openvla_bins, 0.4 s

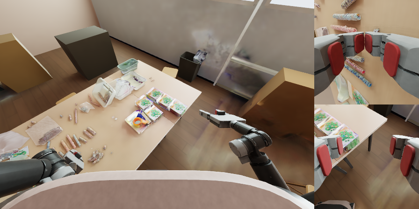R 395 58 819, -2 -17 98, 100 0 2, 105. L -689 416 907, -55 8 83, 54 80 28, 12. Base. Camera 1007, 0 -61 -79

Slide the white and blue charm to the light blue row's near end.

128 128 128 128 128 128 253 128 128 136 128 128 128 29 128 128 128
